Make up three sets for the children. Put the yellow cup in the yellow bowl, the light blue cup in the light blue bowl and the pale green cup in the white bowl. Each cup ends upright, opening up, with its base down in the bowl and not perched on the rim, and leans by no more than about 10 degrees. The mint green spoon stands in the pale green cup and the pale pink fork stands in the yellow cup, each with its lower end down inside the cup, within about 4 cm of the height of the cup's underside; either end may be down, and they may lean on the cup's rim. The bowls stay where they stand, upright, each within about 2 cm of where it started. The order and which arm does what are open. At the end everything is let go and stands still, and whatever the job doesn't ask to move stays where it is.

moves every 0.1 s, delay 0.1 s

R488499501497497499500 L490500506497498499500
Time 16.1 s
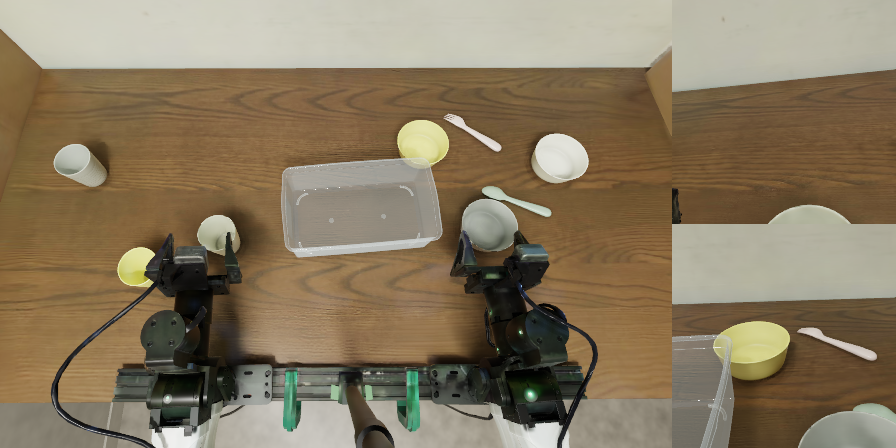C571 R572654299496510599600504503093 L447655298493511599599514506093

R476498502495495497500 L480500512495496497500
R466495502494493496500 L472503517492494496500
R467483503498495496500 L472498519493496495500
R469477504500497496500 L472492521495497495500
R469478505500498497500 L471491522496497494500
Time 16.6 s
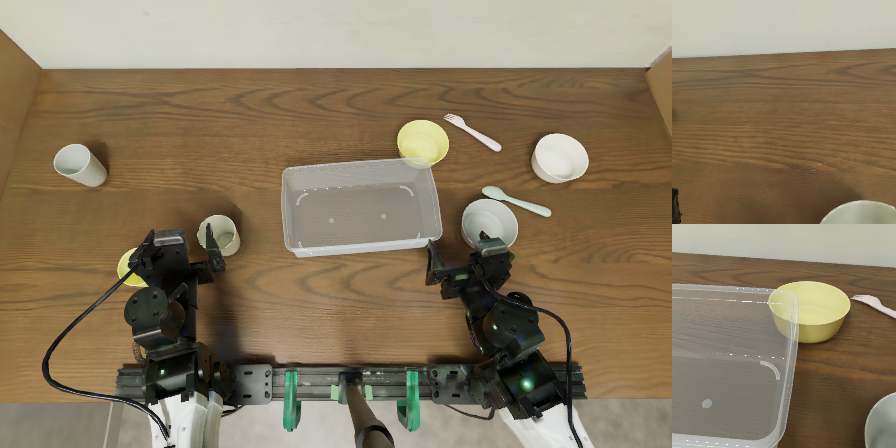C571 R557660299481525595598499520093 L435659303481522596598511517093

R468481506499498498500 L470492523496497494500
R467481507499498499500 L469491523496496495500
R465480507499497499500 L468490524497495495500
R463480508499496500500 L466491525497494496500
R460479508499495501500 L464489526498494496500
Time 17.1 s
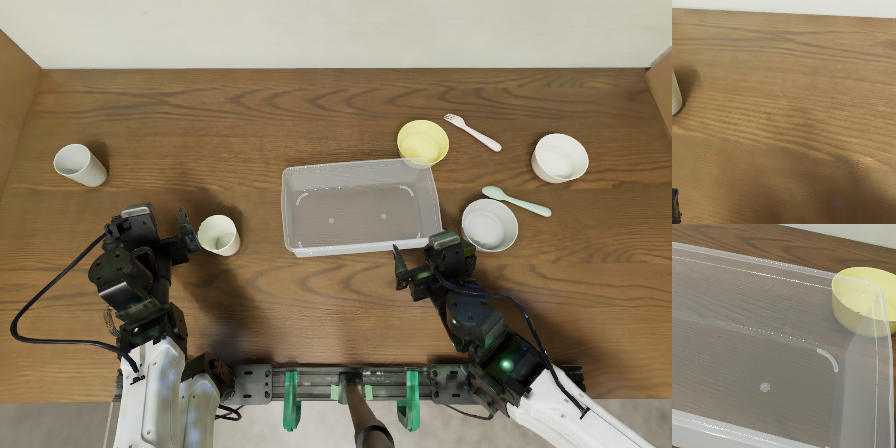C571 R541662299473536589594491532093 L421663311475537589597506525093

R458480508498495501500 L462491525497493496500
R456480508498494501500 L462491525497493496500
R455480508497494502500 L462492525496492496500
R454483507497493501500 L460494524496491495500
R453484506496492501500 L458495523496490496500
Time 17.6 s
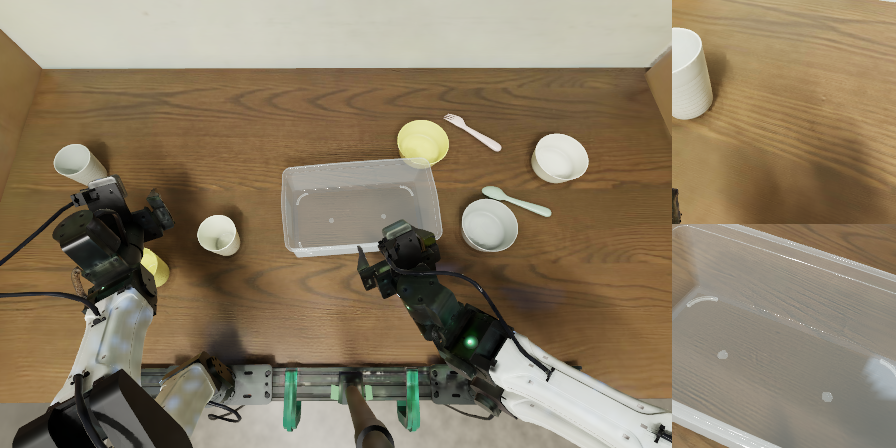C571 R525663300466547582589487544093 L407664320470547583594503533093

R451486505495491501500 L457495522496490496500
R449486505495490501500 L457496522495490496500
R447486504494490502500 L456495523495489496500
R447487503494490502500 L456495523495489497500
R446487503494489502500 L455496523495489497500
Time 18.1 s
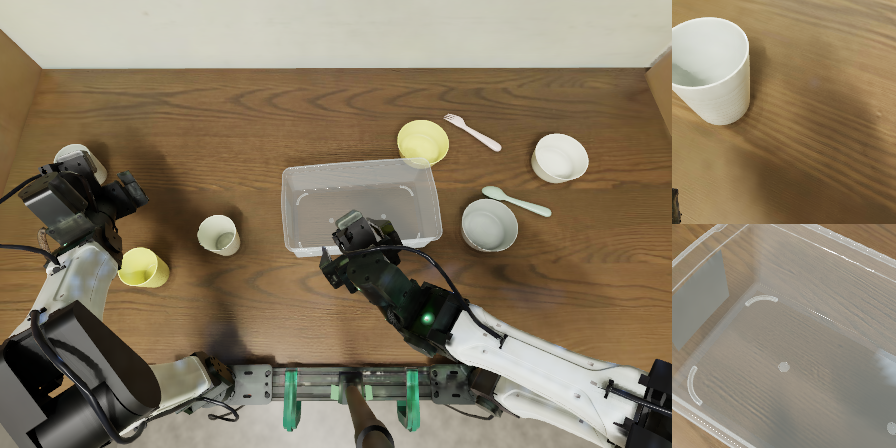C571 R508664301461557572582486556093 L392667329465559573590500543093

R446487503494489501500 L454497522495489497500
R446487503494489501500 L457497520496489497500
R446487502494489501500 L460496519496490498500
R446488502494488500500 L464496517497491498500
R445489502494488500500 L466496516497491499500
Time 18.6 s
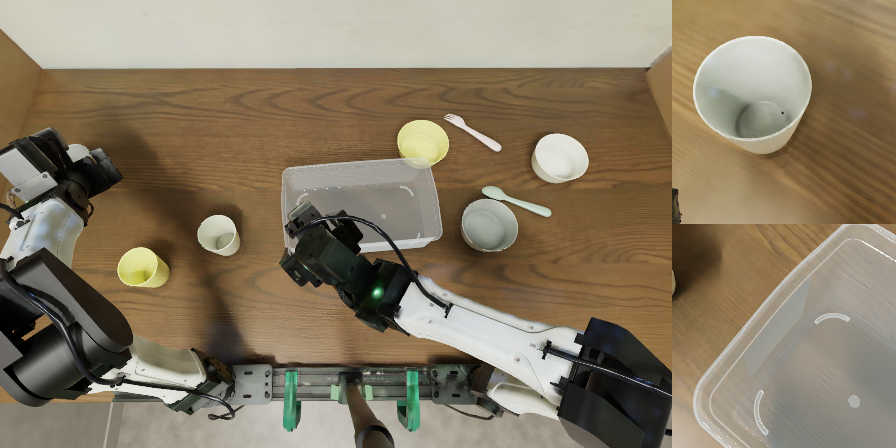C571 R490665302456568559574489567093 L378669336461568562585500553093

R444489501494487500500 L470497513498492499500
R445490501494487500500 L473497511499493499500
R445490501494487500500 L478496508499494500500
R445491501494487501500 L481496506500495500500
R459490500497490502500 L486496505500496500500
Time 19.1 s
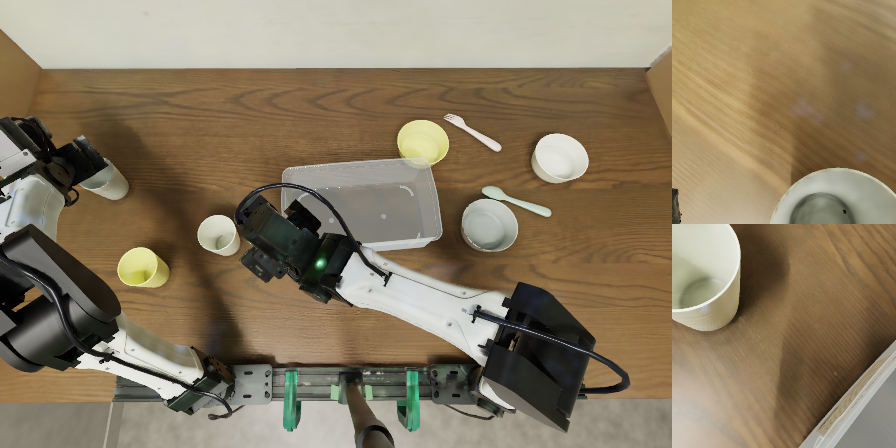C571 R472667303454577545563493577093 L370669341459572556581501558093

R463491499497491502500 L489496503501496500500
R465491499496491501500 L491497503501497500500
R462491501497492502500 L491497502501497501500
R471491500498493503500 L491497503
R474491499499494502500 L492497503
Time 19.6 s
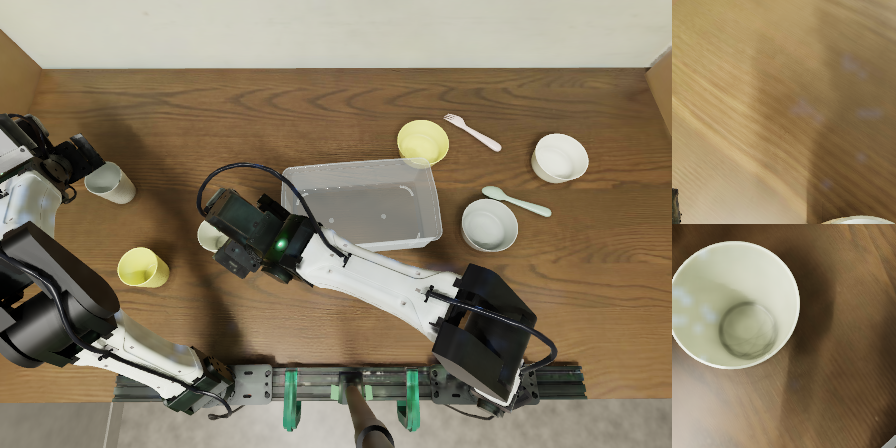C571 R461668303453581535556496583093 L369669341459573555580501559093

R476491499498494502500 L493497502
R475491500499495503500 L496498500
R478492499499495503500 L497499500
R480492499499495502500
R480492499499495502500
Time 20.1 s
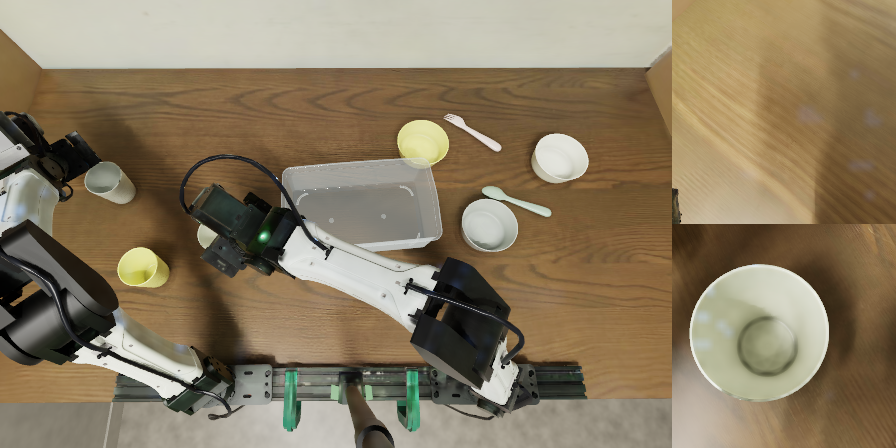C571 R456669303453583530552498586093 L367668342457572554579501561093

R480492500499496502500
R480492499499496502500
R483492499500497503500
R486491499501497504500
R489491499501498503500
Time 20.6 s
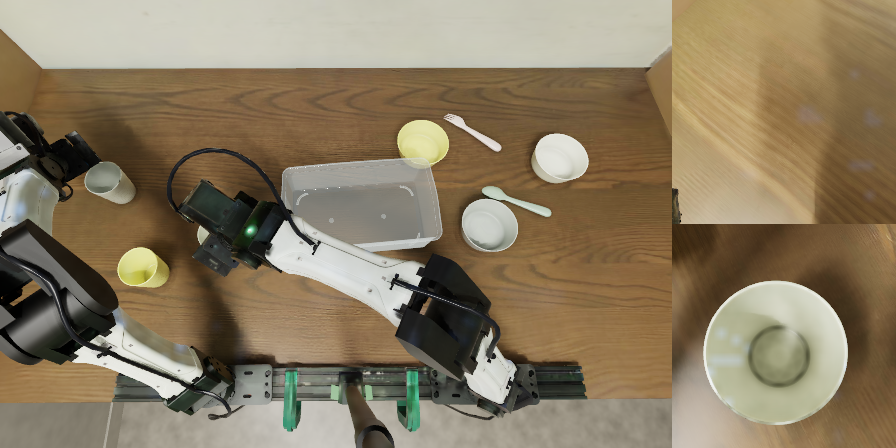C571 R452669303453584527549500587093 L367668342457572554579501561093

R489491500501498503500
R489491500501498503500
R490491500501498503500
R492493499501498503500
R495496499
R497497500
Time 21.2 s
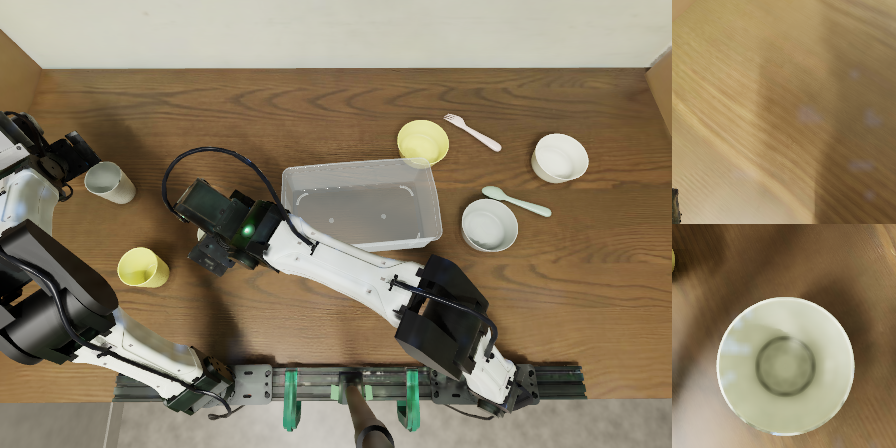C571 R450668303451583526548500588093 L367668342457572554579501561093

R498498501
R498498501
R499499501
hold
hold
